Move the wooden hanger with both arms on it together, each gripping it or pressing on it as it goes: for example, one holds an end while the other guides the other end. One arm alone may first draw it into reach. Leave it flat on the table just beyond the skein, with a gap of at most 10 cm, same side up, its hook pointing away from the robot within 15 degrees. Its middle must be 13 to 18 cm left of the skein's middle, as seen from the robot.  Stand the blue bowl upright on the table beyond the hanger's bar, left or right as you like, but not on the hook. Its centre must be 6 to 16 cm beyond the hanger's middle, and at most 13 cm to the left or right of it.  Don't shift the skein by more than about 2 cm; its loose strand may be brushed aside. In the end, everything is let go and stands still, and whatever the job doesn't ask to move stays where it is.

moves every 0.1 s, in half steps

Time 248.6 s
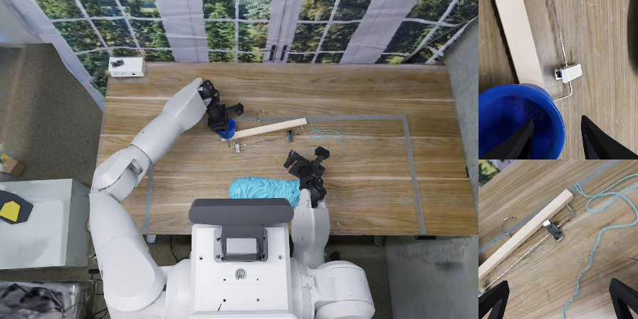C572 R557811353498564577585541468089e545802206 L487827381535585460499458409043e408766313

L509518491
L507512493e492490505
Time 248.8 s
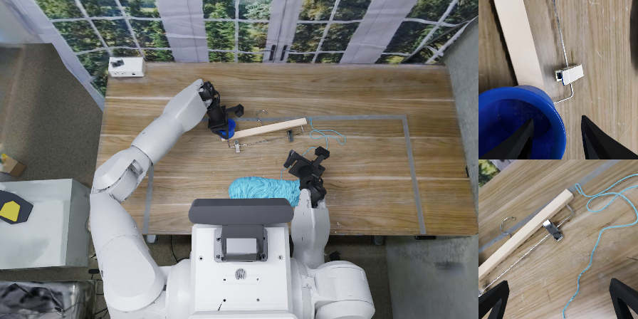C572 R557811353498564577585541468089e545802206 L488828380536585461499459409043e408767313

L506508496502500500488e491484509
L500504498500500500488
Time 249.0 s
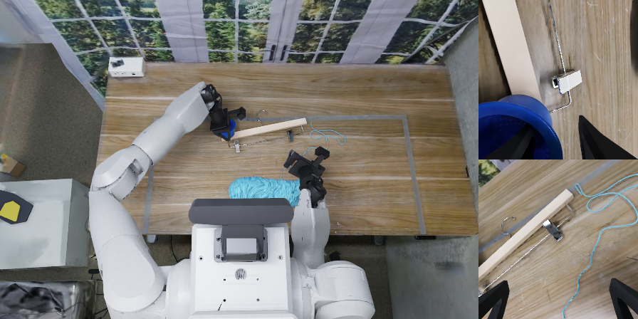C572 R557811353498564577585541468089e545802206 L489830379535585460498458409034e408766314

L495494510502498500462
L498496504500500500470
